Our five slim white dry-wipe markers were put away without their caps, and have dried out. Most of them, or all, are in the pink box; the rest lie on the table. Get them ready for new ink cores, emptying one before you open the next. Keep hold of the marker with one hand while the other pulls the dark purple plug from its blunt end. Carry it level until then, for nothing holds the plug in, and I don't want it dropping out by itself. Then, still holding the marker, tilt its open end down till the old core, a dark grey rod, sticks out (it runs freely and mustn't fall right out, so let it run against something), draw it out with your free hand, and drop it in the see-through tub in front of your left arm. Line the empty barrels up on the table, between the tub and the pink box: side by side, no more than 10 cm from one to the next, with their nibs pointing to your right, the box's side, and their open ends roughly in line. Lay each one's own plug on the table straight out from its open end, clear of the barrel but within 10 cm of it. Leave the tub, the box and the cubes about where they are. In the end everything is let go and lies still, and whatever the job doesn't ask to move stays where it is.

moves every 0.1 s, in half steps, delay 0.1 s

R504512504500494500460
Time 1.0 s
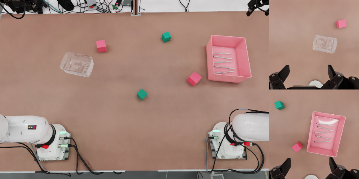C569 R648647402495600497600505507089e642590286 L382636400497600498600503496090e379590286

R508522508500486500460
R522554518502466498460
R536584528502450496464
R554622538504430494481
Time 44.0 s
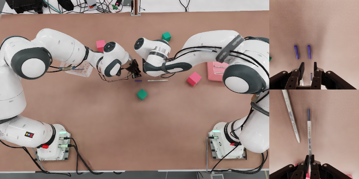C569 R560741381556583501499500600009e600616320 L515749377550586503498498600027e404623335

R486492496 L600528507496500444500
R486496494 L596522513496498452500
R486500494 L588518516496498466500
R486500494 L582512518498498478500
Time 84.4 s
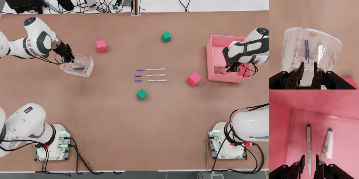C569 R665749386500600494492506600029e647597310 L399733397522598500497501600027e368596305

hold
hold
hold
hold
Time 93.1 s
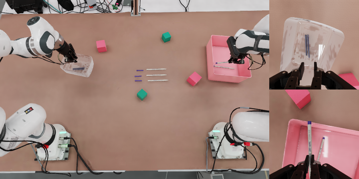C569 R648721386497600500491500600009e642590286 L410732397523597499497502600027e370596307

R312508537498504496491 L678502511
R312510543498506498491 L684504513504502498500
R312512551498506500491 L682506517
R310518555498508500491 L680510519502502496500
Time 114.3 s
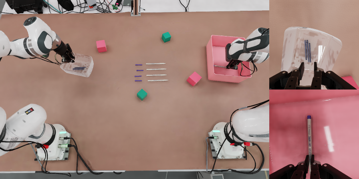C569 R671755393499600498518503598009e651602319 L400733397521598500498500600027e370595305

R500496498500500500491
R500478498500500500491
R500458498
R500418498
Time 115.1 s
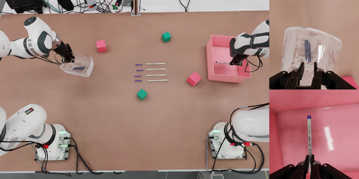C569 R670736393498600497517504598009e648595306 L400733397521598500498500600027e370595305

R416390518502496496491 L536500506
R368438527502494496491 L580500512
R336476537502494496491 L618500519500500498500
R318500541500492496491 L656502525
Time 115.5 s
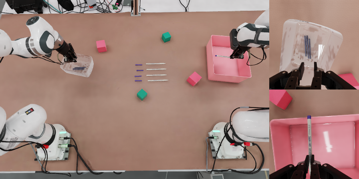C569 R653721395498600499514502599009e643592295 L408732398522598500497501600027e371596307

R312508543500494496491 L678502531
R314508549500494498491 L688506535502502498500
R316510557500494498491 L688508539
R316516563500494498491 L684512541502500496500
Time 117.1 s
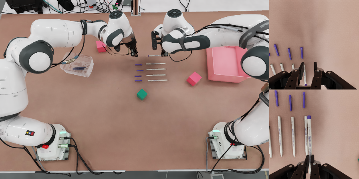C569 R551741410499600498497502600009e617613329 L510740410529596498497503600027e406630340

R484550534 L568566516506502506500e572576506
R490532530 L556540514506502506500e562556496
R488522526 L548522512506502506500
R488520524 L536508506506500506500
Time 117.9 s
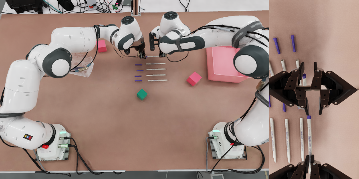C569 R550745412500600499498501600009e615618333 L521747412528596499497502600027e416642341

R490520514 L506508496502502504500
R494512510 L506508496502502504500
R498504506 L506506496
R502496502 L506504498
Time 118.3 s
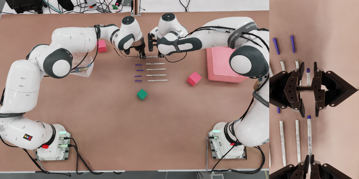C569 R548748414500600500498500600009e614620334 L521748412527596499498501600027e417642341

R504494498
R504494496
R504494494
R504494494
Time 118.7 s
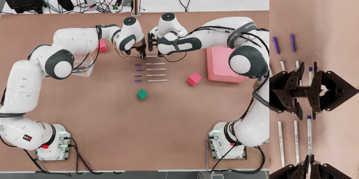C569 R548748415500600500498500600009e613621334 L522748412526596500498501600027e418643341

R504494494
R504494494
R504494494
R504496494
R504498494
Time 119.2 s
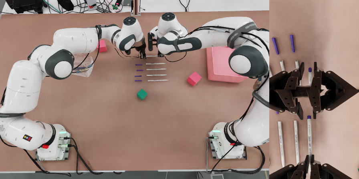C569 R548747415500600500498500600009e613620334 L522749412526596500498501600027e418643341

R504500492
R504500492
R504500494
R502500496
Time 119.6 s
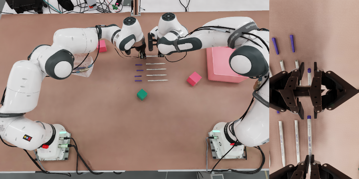C569 R549747414500600500498500600009e614620334 L521749412526596500498501600027e418643341

hold
hold
hold
hold
L500498496500500500474
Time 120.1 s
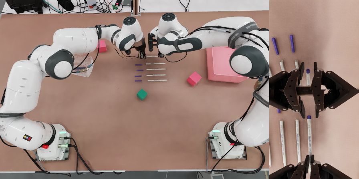C569 R549747414501600500498500600009e614620334 L521749412526596500498501600027e418643341

L500498496500500500474
L500498496500500500474
L500500498500500500491
L496498500500500500494
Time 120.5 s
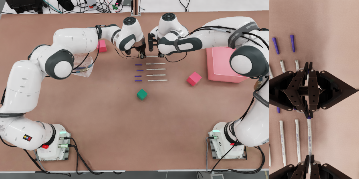C569 R549747414501600500498500600009e614620334 L521749412526596500497501600007e417643341

L494498500500500500494
L484496498500500500494
L474494498
L456494498
L440494498
L424494500
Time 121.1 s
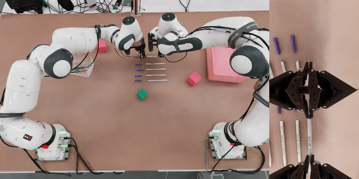C569 R548747414500600500498500600009e614620334 L520749412527596499496503600007e415641342

R502500502 L412492500
R506504502 L416500500506504502494
R510508500 L422508498506504502494
R534522500 L436520498506504500494
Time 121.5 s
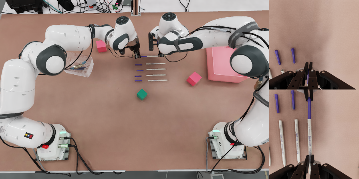C569 R549747414500600500499500600009e614620334 L509750413526596499496502600007e410638342

R558534500500496498492 L450530498504506500494
R572540504 L466528496504506500494
R578542508502496498491 L478522498504506500494
R558526512502496486491 L490514500506504500494
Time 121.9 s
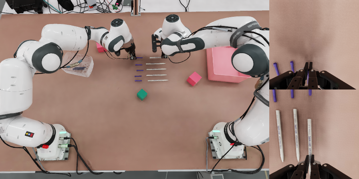C569 R558753414502600498499502600009e616620335 L504754412526596498496503600007e407636343

R534510516502496476491 L494508502506504500494
R502490516504498460491 L494506504506504500520
R480480520504500446491 L494504506506504500520
R462470522506500438491 L494500506506504500520
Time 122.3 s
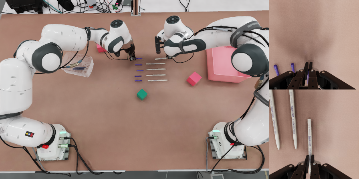C569 R565752414518598498497503600009e613621335 L504755412526596498496503600018e407636343

R452468526506500434491 L494496506506504500509
R452474528506500440491 L496482504506504498500
R458478530506502446491 L500466502504504496500
R468482528506502462491 L518466500504504484500
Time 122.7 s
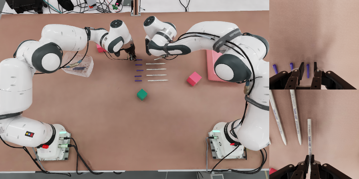C569 R560744413548588499496503600009e600629333 L504754413527596499496502600027e406636343

R480480522506502476491 L536466498504502470500
R488480516506502488491 L556480494502502456500
R494474508504502494491 L566498490502502448500
R496480506 L576512490500502442500
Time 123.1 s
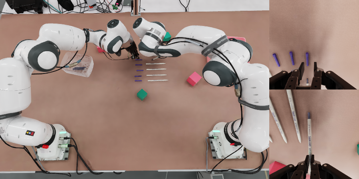C569 R558741414555583500497502600009e594635333 L512749413544590501497500600027e403638346

R494486504 L584520494500502438500
R494490504 L584522498500500442500
R494494504 L580518502500500448500
R494494502 L570516506500498464500e498590524
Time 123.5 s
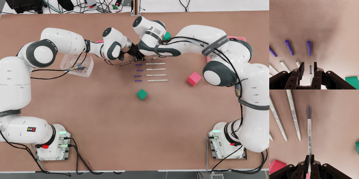C569 R558740414555583500497502600009e594635333 L523752411566575501498500600027e397649351

R494496502 L562512512500498478500e520566510
R494496502 L556508514502500488500
R494498502 L554504514502500494500
R496500502 L546502512
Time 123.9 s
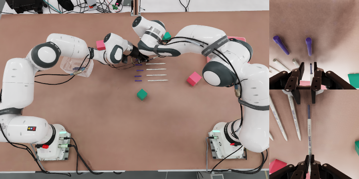C569 R558739414556583500497501600009e594635333 L530754411573569501498501600027e397658354

R498504502 L536504508
R500506504 L522508506
R502506504 L512510506
R500506504 L506510506
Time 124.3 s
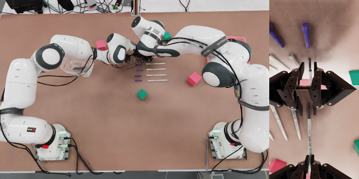C569 R558739414557582501497501600009e593635332 L534754412573568502498500600027e400660353

R498506502 L504510506
R498504500 L504510504
L504510504
L504508502
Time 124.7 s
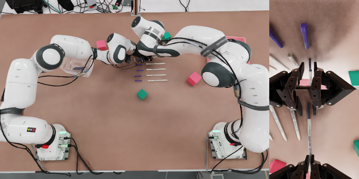C569 R558739415557582501497501600009e593636333 L534754412574568501497501600027e401660353

L504506502
L504504502
hold
hold
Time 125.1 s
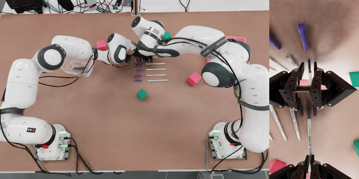C569 R558739415557582501497501600009e593636333 L535755412574568501498501600027e401661353

hold
hold
hold
hold
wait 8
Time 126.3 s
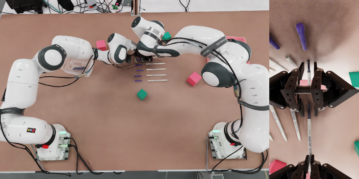C569 R558739414556583501497501600009e593636333 L535755413573568501498500600027e402661353

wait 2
L498498498500500500474
L498498498500500500474
L498498498500500500474
L498500498500500500491
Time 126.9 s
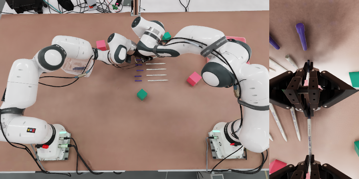C569 R558739414556583501497501600009e593636333 L535755412573568501498501600004e402661353

R502494500 L494498498
R502488500 L488496498
R506468502 L474490498
R510450500 L460484498
R514432500 L446476496
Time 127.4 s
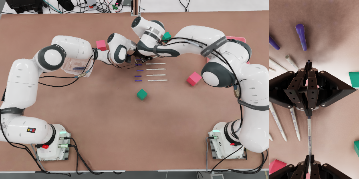C569 R558739415556583501498501600009e594635333 L533755413573568501498501600004e400660353

R518416498 L438468492
R518424494498498502491 L426448488
R518438492498498504491 L418432486
R508480488498498518491 L400416481502500504497
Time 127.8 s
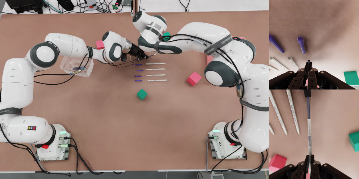C569 R558729417555583502498499600009e596632332 L524751414574568501497501600004e392655354

R502518484496498530491 L386404475502500508497
R490556480494498548491 L356412467502502522497
R484572476494498558491 L334424459500502534497
R480576474494498562491 L312438453498500546497
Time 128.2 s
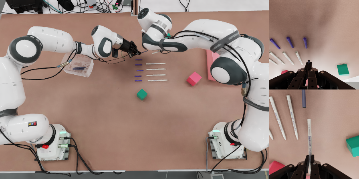C569 R555737418538592502498499600009e601627333 L508739414570571501499500600004e381640350

R478574470494498562491 L300444453498498554497e477310384
R478566468496498558491 L292448455498496560497e499318368
R478560470496500552491 L290448459500494562497
R484544472498500538491 L292444463504494562497
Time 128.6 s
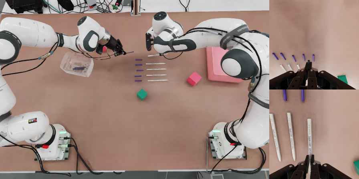C569 R551751417509600500498500600009e609624336 L479733409551586498501502600004e375619337

R488528476498498524491 L296444465504494560497
R488516480498498514491 L296456467504494550497
R486510482498498508491 L298466469506494540497
R488506486 L298482471506494526497
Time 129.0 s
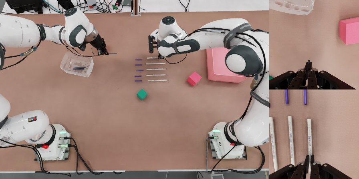C569 R550756415500600500498500600009e613624337 L450726404528596497499503600004e375604321

R492504490 L300494469506498516497
R494500492500500504520 L304500467504500508497
R496498494500500504520 L310500467506500506497
R496498494500500504520 L334506473506500506497e514472434
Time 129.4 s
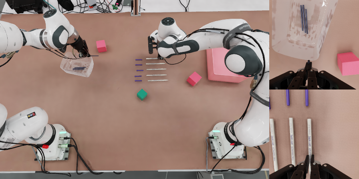C569 R549756415500600500498500600020e613625337 L420728400524597498497503600004e373597309

R496498492498500504509 L358510479506500506497
R500488492 L402516487506502508497
R502478494 L434518498506502506497
R512444496 L466512508506502504497
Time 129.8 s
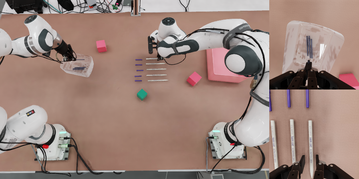C569 R548756414498600499498501600029e613624337 L401732396523597497497504600004e373595304

R520412498 L482504512508502504497
R542376496 L492498516508502504523
R564354490 L496496518508502504523
R596358487 L498492518508502502523
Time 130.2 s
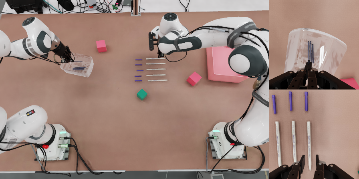C569 R550744417497600500498500600029e616618333 L399733395523597497497503600017e372595304

R618372483 L498490518508502502510
R638392479 L498472518506502502500
R648408479 L498452514506502502500
R634424477 L498430512
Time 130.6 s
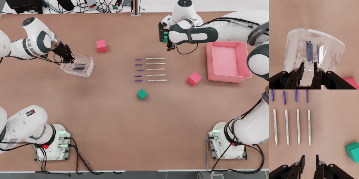C569 R567727418497600500498500600029e624608325 L399733396523597499497502600027e373595303

R616436477 L498410510
R576454476 L500418508
R544470478 L502432506
R518482480 L502456506
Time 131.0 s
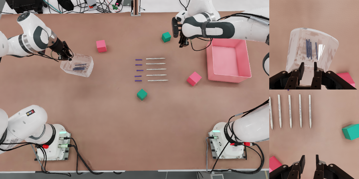C569 R581720417497600500498500600029e629602319 L398724397522598500497501600027e377593299

R508490482 L504472506
R506490486 L504482506
R506490488 L504484506
R506488488 L504484506
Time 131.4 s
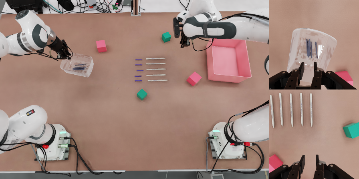C569 R581720416497600500498500600029e630601318 L398722396521598500497500600027e378592296

R506488490 L504484506
R506490492 L504486506
R504492494 L502490504
R502498496 L500496502
